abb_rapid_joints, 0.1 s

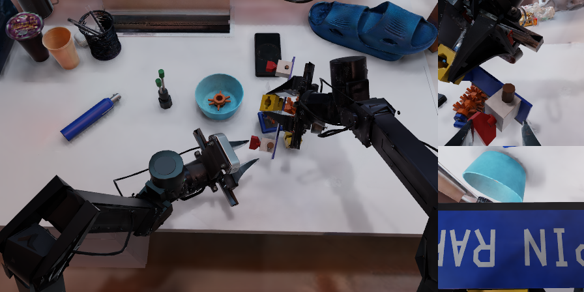R joints 12 111 85 -16 -41 120, 472 -67 155, 37 76 -53, -90 16 -40, 34. L joints -34 112 44 62 25 16, 374 -24 125, 52 -85 -10, -85 -49 -21, 35. Camera 17 -3 843, 46 5 -89, 5 -100 -3
T_ROB_R: MoveAbsJ [12.3,111.0,85.1,-16.1,-40.7,119.7], vmax, fine, tool0;
T_ROB_R: g_MoveTo 34.1;
T_ROB_L: MoveAbsJ [-34.2,111.9,43.9,61.9,25.0,16.1], vmax, fine, tool0;
T_ROB_L: g_MoveTo 34.8;

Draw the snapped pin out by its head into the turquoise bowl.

T_ROB_R: MoveAbsJ [12.7,112.2,84.6,-14.2,-37.7,122.0], vmax, fine, tool0;
T_ROB_R: g_MoveTo 23.2;
T_ROB_L: MoveAbsJ [-35.0,113.6,44.1,63.8,23.1,17.3], vmax, fine, tool0;
T_ROB_L: g_MoveTo 36.2;
